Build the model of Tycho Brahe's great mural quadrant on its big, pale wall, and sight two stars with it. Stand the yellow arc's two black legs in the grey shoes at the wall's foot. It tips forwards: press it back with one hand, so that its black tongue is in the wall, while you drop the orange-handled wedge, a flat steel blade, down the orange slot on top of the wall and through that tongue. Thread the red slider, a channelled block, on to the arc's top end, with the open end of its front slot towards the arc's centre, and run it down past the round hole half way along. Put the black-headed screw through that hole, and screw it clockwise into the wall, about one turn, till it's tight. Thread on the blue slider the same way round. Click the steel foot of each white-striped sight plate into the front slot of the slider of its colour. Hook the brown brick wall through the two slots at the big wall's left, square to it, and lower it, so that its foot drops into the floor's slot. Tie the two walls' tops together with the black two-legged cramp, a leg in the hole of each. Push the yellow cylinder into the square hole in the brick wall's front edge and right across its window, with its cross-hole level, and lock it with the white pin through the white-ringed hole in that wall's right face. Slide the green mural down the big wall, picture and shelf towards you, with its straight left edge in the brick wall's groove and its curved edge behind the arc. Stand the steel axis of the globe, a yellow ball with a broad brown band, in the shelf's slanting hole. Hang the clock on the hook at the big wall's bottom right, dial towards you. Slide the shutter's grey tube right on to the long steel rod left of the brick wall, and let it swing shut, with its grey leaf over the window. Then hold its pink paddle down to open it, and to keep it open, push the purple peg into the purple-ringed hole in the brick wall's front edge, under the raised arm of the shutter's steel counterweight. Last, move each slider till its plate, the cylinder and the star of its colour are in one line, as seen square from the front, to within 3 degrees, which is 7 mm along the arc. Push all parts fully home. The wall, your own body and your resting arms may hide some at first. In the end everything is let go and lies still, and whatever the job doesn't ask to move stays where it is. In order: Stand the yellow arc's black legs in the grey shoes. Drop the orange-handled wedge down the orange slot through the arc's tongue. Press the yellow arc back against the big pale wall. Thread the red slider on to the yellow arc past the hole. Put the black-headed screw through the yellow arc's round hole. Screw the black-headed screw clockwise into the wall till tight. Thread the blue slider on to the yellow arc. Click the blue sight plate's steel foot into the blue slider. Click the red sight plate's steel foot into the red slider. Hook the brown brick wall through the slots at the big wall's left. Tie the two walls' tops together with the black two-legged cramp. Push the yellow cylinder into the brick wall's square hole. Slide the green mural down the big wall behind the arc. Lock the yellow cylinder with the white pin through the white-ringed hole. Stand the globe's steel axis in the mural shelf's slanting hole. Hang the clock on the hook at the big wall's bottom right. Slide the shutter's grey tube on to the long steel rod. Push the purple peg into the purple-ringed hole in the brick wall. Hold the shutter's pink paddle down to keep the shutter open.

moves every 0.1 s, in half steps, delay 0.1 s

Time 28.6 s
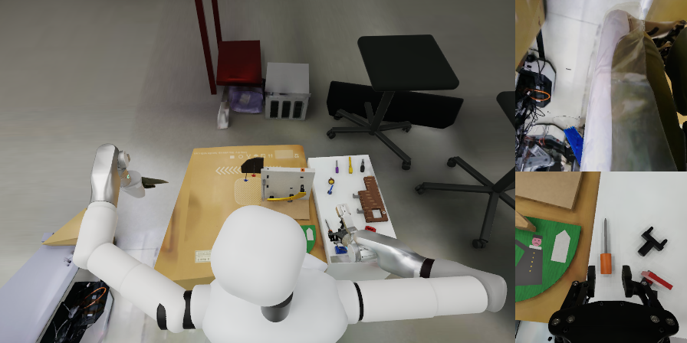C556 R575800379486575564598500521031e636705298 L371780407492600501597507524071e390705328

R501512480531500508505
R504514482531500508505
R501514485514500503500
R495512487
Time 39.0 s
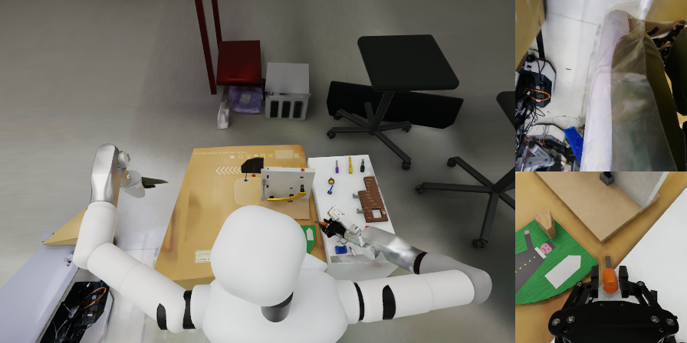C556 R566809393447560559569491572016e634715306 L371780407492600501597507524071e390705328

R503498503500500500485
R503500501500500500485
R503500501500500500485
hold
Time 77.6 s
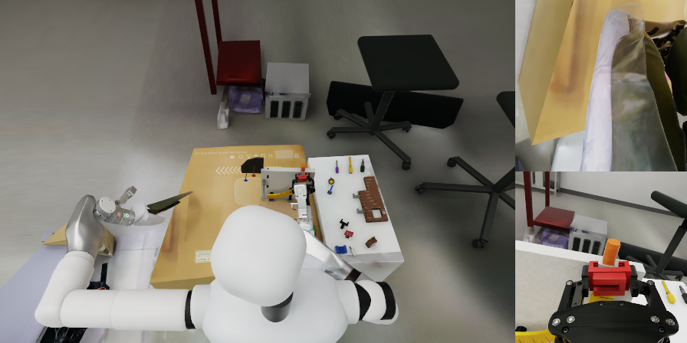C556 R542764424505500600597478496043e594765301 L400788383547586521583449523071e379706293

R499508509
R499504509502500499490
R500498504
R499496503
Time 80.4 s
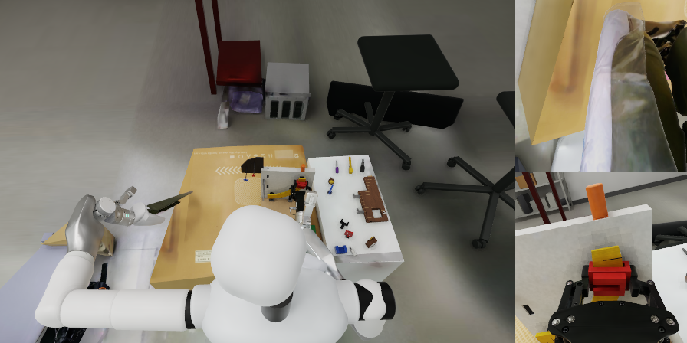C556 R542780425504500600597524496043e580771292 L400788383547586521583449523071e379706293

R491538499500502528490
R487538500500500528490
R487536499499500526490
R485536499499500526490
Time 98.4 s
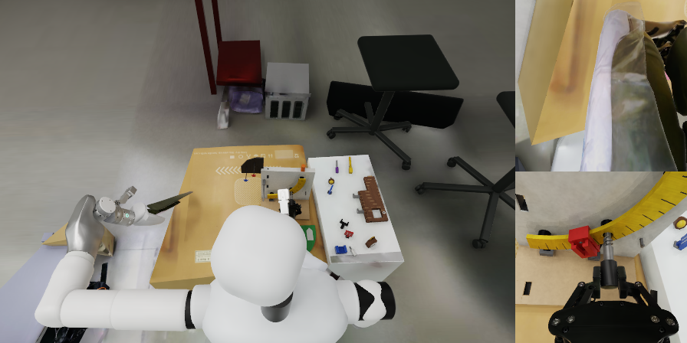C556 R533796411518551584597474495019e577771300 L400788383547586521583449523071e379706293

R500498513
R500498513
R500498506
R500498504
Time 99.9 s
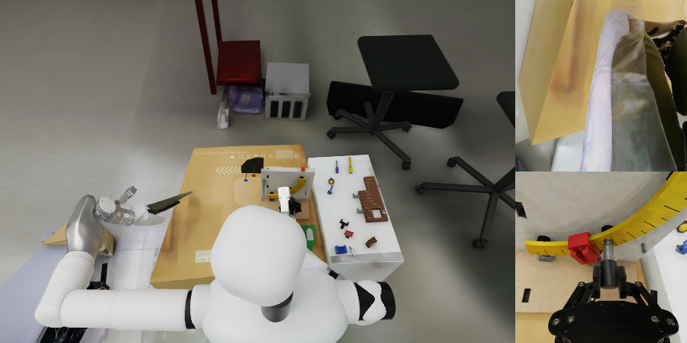C556 R533796414517550585597475496019e577771301 L400788383547586521583449523071e379706293

hold
hold
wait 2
R501500502500500500520
R500500500500500500520
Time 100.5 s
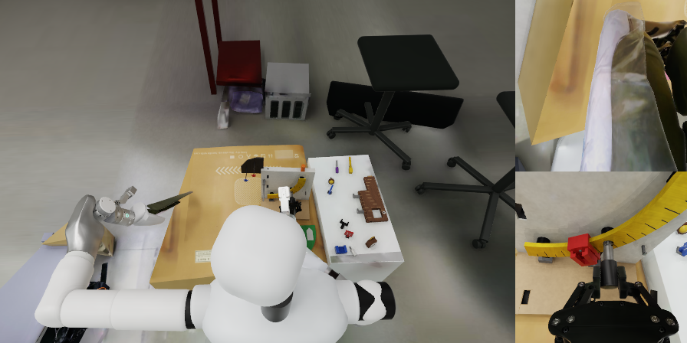C556 R533796414516550585597475496020e577771301 L400788383547586521583449523071e379706293

R500500500500500500517
hold
hold
hold
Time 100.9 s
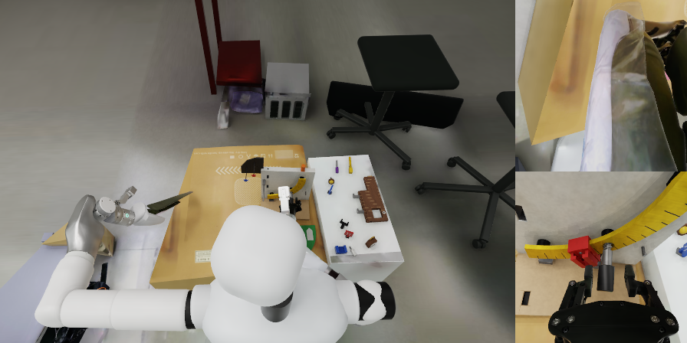C556 R533796414516550585597475496037e577771302 L400788383547586521583449523071e379706293

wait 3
R502502499503496484500
R502502499504490471500
R499502498504488466500
R499500498506488466500
R497502499506488464500
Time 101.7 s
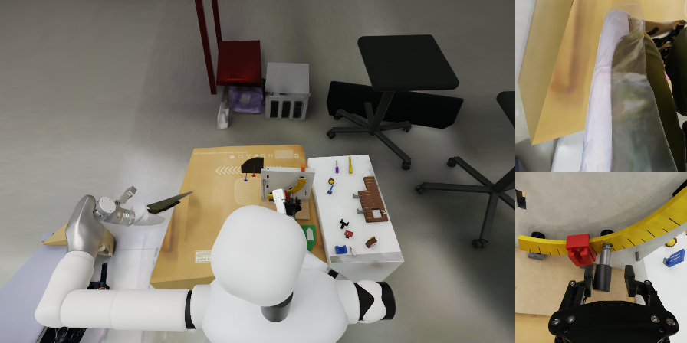C556 R533795414521542588589454501037e579770303 L400788383547586521583449523071e379706293

R499504498504488464500
R499502498504488464500
R502500499506488464500
R500502500506488466500
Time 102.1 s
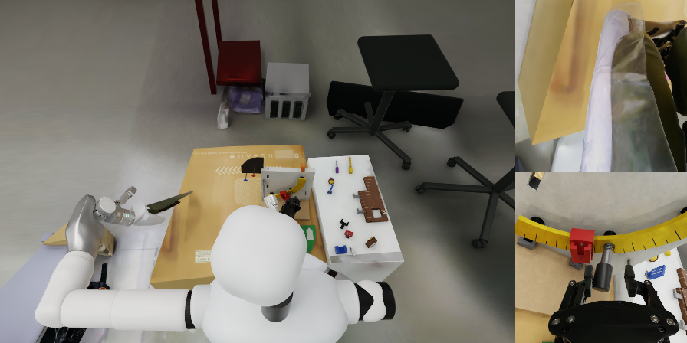C556 R533796414523533591574433506037e581769305 L400788383547586521583449523071e379706293

R499502498506488466500
R499502498506488464500
R499502498504488464500
R502502499504488466500e524488523
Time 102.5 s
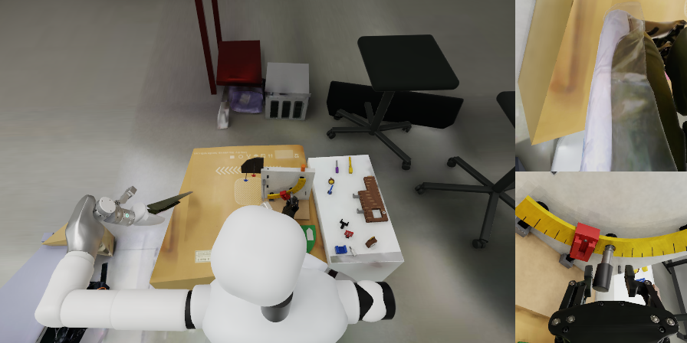C556 R533796414522524594554416509037e583768307 L400788383547586521583449523071e379706293

R502500499506488466500e525486527
R503498501508488463500
R500500500506488464500
R499502498506488464500
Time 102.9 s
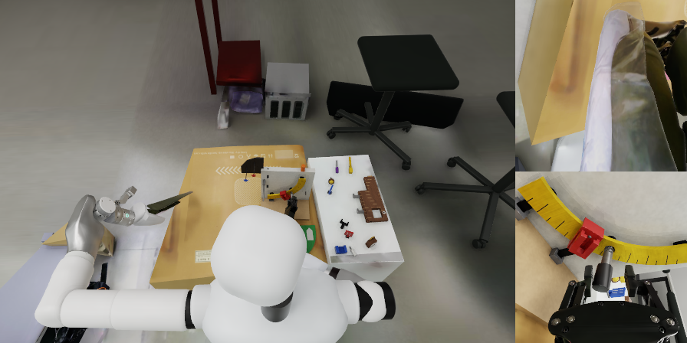C556 R534796414519515597530405509037e587766311 L400788383547586521583449523071e379706293

R499502498506488464500e525482531
R501502497506488464500e527478537
R501498502506486464500
R500500500506488466500
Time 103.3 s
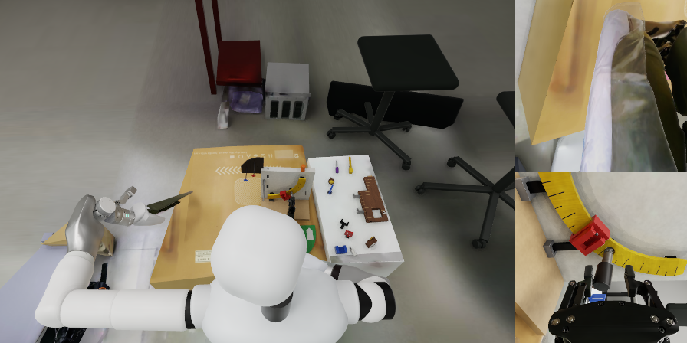C556 R533796413513507599504400507037e591762317 L400788383547586521583449523071e379706293

R500500500506488466500
R499498503508486463500
R501498502508488463500
R501498502505492479462
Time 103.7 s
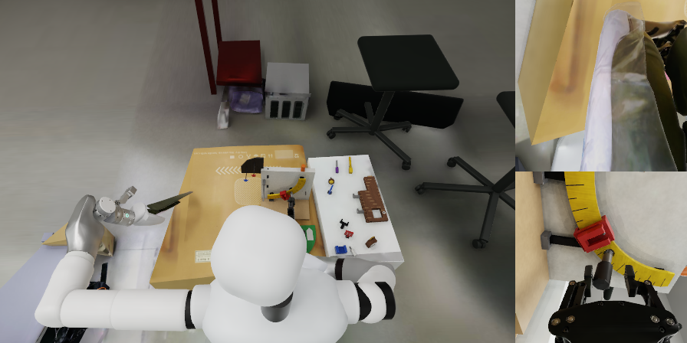C556 R533796413506501600479402502037e595758324 L400788383547586521583449523071e379706293

R500498500502496493462
R499500498499500498475
R499500498500500500482
R497500499500500500482
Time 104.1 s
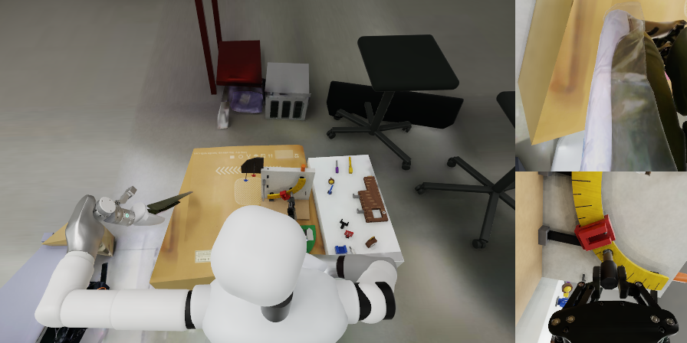C556 R534796413505500600476403501019e596756326 L400788383547586521583449523071e379706293

R497500499500500500482
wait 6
R500500500501498536490
R500500500503498571490
R503502501502500563490
R501502504502502544490
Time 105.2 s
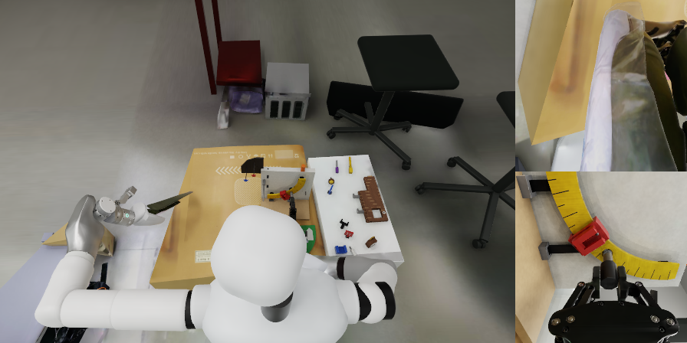C556 R534796413504500600512401499019e595757324 L400788383547586521583449523071e379706293

R500500504501500538490
R500500504501500538490
R501500502502500557490
R501498502503500576490
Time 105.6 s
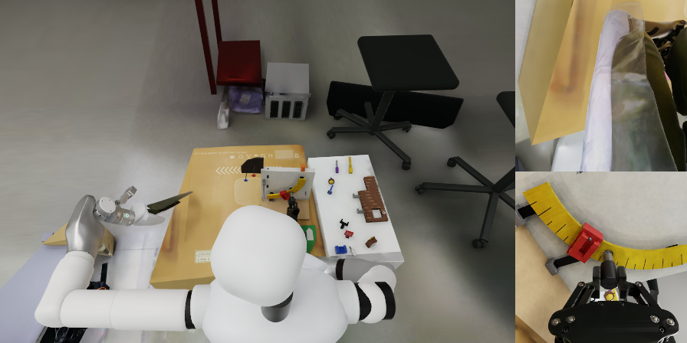C556 R534796414504500600545411498019e594759322 L400788383547586521583449523071e379706293

R499498503504500563490
R500500504503500544490e490520467
R500498506501500538490e489528448
R503500503500502540490
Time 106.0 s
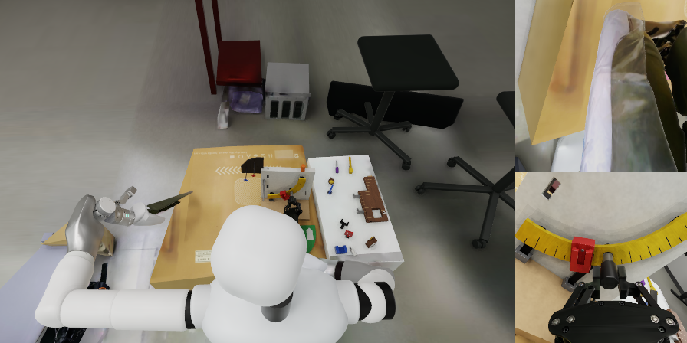C556 R533796415504500600576435497019e593761317 L400788383547586521583449523071e379706293

R503500501501502559490
R502500499503502578490
R502500499503502571490e450540401
R504500499503502559490e452530418
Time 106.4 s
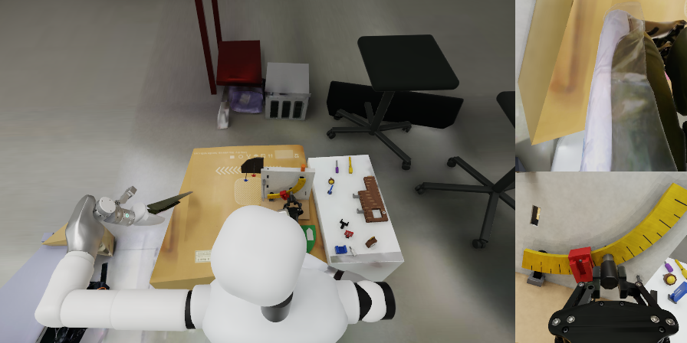C556 R533796416503500600596472497019e588767305 L400788383547586521583449523071e379706293

R503500497503504565490
R501500497502502578490
R504500499501502566490
R503500501502502546490
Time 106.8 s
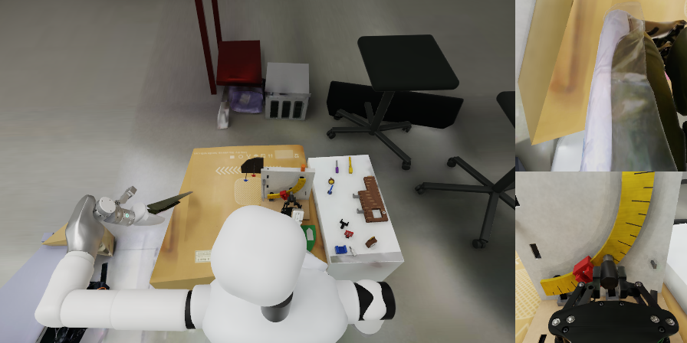C556 R533796416504500600598520496019e580771294 L400788383547586521583449523071e379706293

R501500502502502540490
R501500504502500540490
R503500501502500561490
R502500499502500580490
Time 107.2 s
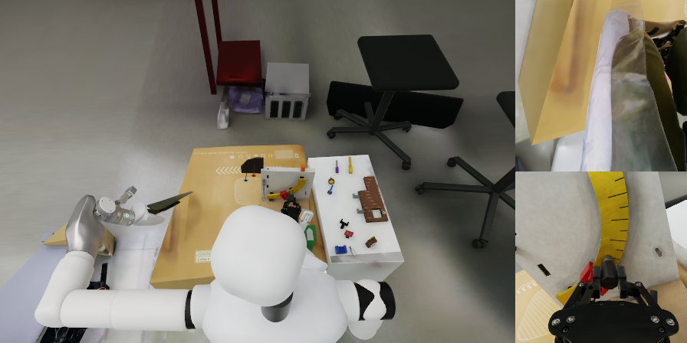C556 R533796417503500600585553497019e575771290 L400788383547586521583449523071e379706293

R502500499503502565490
R502500499502502546490
R503500501503500559490
R502500499503500578490e488500492
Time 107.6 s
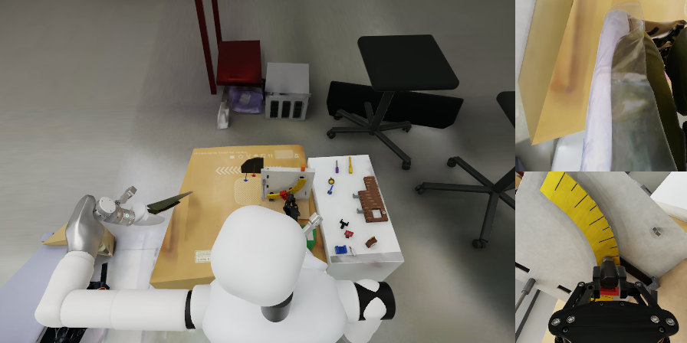C556 R533796417504499600552586499019e571772287 L400788383547586521583449523071e379706293

R502500499502502585490e489500493
R502500499504500584490
R500500500503500565490
R501500502502502544490
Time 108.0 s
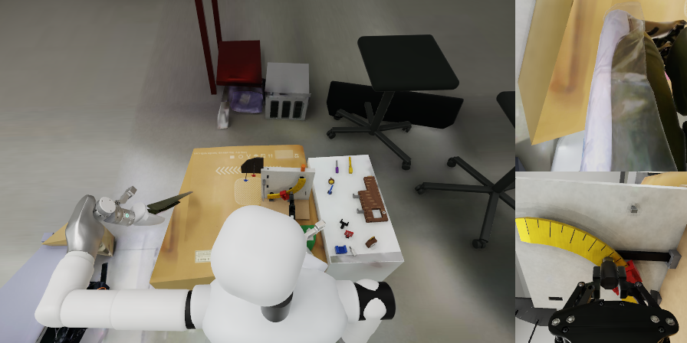C556 R533796417504500600496600501019e569772285 L400788383547586521583449523071e379706293

R501500502503500559490e503500503
R500500500504500580490e508500504
R500500500502500546520
R500500500500500511520
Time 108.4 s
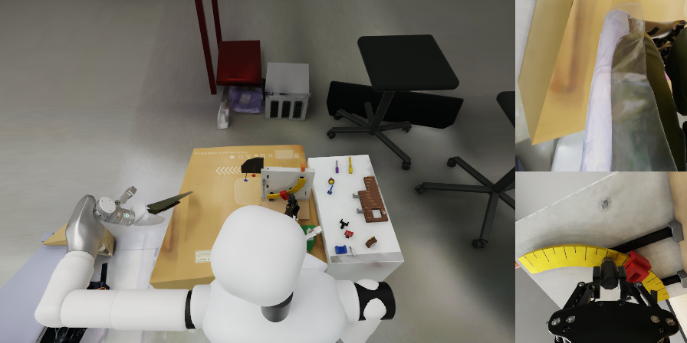C556 R533796417505500600456590502020e568772285 L400788383547586521583449523071e379706293

R502500499500500500517
hold
hold
hold
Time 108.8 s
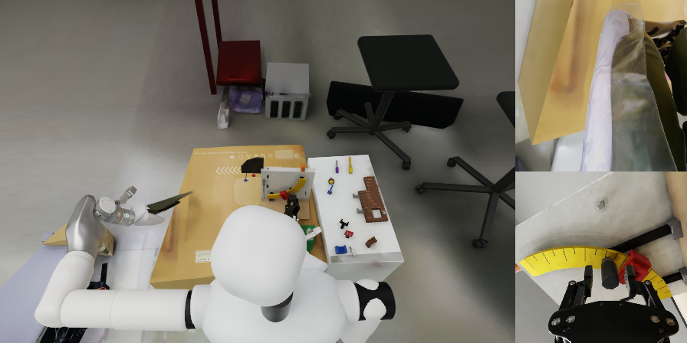C556 R533796417505500600456590502037e569772286 L400788383547586521583449523071e379706293

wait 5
R500500500498500456500
R500500500497500412500
R501494504496500397500
R501494504498500396500
R501492502498498398500
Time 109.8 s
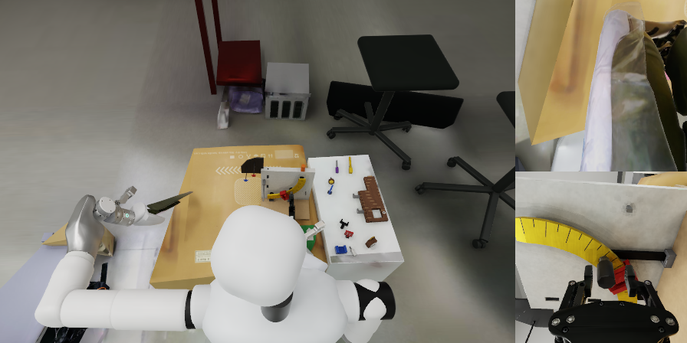C556 R533796417505500600525597498037e573772288 L400788383547586521583449523071e379706293

R501494502496498397500
R499492503498500396500
R497492503498498398500
R497494503498498398500
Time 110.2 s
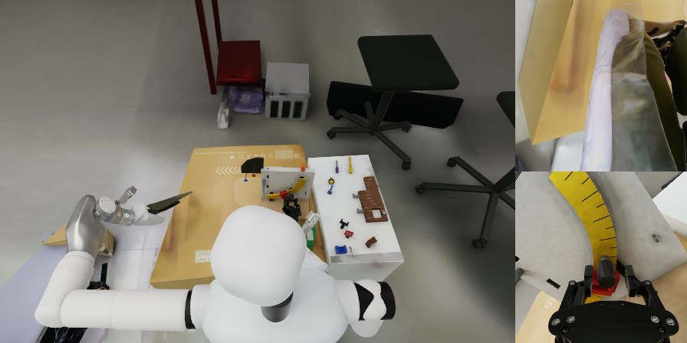C556 R533797417505501600586551495037e580770295 L400788383547586521583449523071e379706293

R499494503498498398500
R497496503498498396500
R499496503498498396500
R498494505498498396500
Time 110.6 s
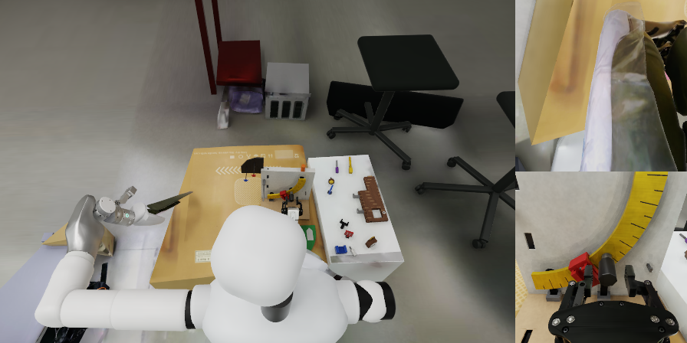C556 R534797417506501600597477495037e587767307 L400788383547586521583449523071e379706293

R496490508498496396500e530458587
R500492504498498387500e519468561
R510490503498500370500e515476541
R518488502500504353500e515478535
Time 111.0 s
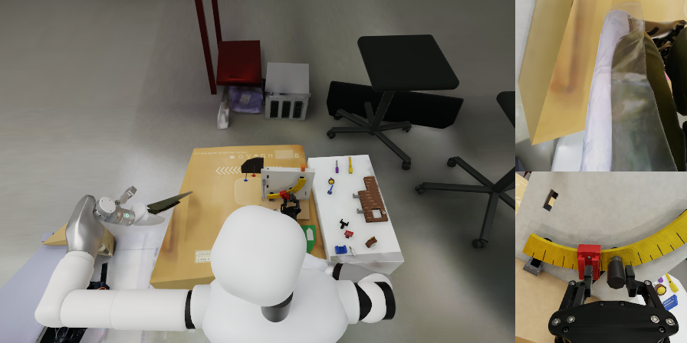C556 R531798418501503600573432501039e592761318 L400788383547586521583449523071e379706293

R519486499504506338500e515474539
R519482495505506331500e511472545
R517478494507504342500e508468550
R509476490508502407500e508474538
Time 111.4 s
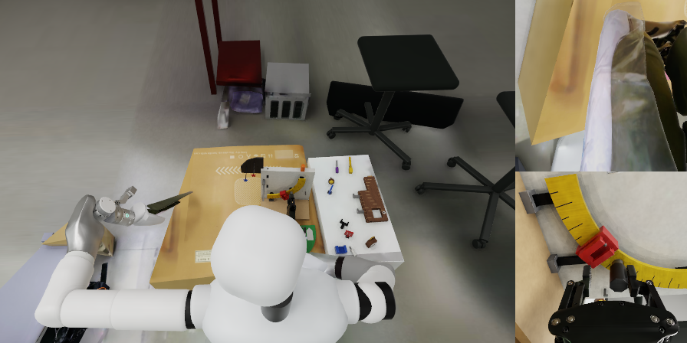C556 R533798417504503600485401504039e594758324 L400788383547586521583449523071e379706293

R502478495506500470500
R495492491
R498498494
R499500498500500500461e500492513
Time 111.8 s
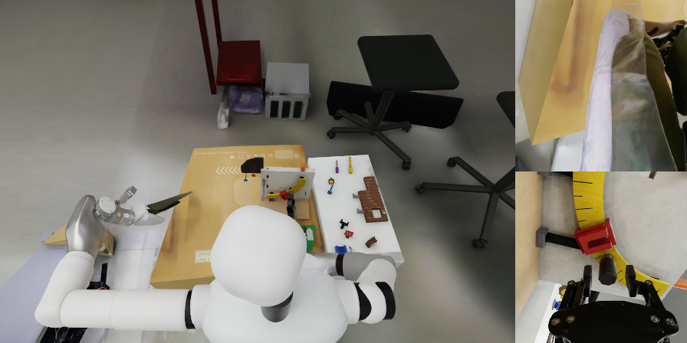C556 R533796416505500600473404501039e595755328 L400788383547586521583449523071e379706293

R500500500500500500461e499492513
R499496503500500500474
R499496503500500500481
R499496503502500499481
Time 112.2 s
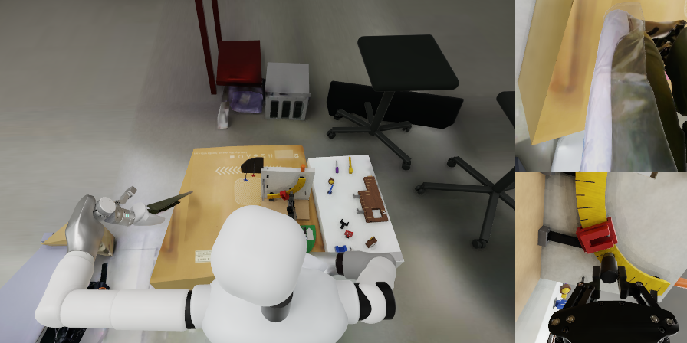C556 R534796415505501600472404502020e595754329 L400788383547586521583449523071e379706293

R499496503503500501481
R499496503
R499496503
R499496503
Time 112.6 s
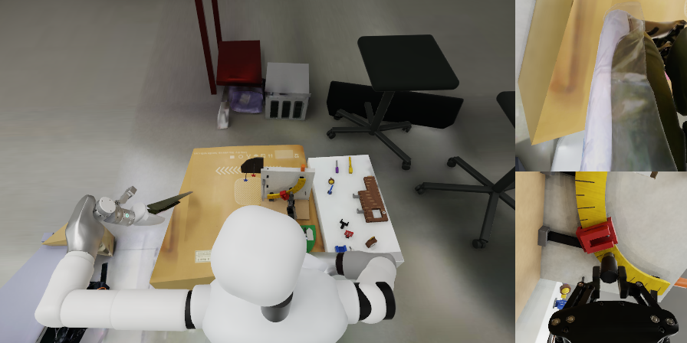C556 R534796415505500600473404502020e595754329 L400788383547586521583449523071e379706293

R499496503
R499498503
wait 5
R498498501500500547490
R498498501503500595490
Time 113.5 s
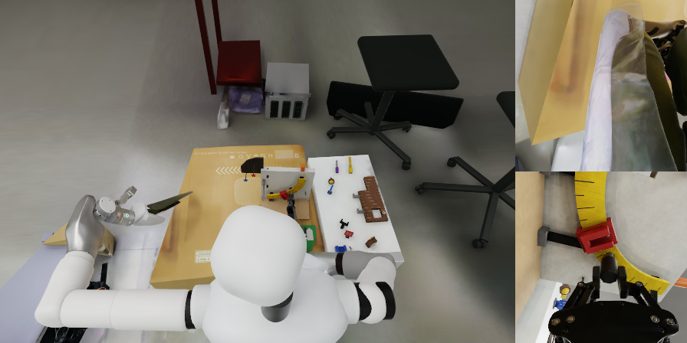C556 R533796416505500600487401501020e595755328 L400788383547586521583449523071e379706293

R500500500503500578490
R501502502502500546490
R501500502503500570490
R500500500503500599490
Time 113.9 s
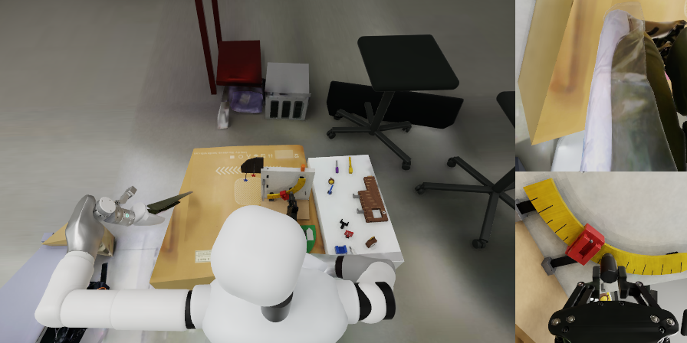C556 R533796416504500600542409498020e594758324 L400788383547586521583449523071e379706293

R500500500504500607490
R500502500505500605490e474558390
R504502499504502597490e463560379
R506500498504504590490e456554382
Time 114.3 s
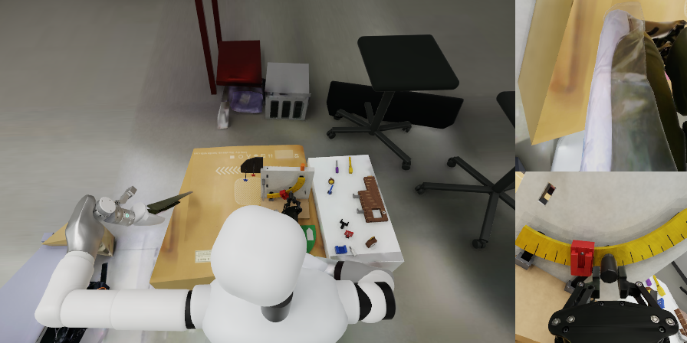C556 R532796417503501600582443498020e591763314 L400788383547586521583449523071e379706293

R511500494504506614490e436552370
R512500493504506631490e428544375
R512498493506506641490e426530393
R514500491503508629490
